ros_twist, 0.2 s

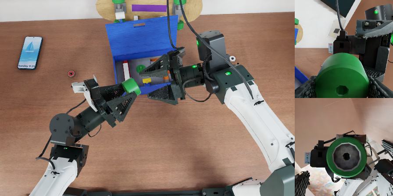R 297 16 295, -5 97 -25, -41 -24 -88, 72. L 287 75 279, 56 -82 12, -74 -44 50, 52. Camera 23 20 891, 37 0 -93, -3 -100 -1

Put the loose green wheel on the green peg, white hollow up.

right_twist: {linear: {x: 0.000, y: -0.002, z: -0.001}, angular: {x: 0.00, y: 0.00, z: 0.00}}
right_gripper: {position: 0.073}
left_twist: {linear: {x: 0.000, y: 0.000, z: 0.000}, angular: {x: 0.00, y: 0.00, z: 0.00}}
left_gripper: {position: 0.011}
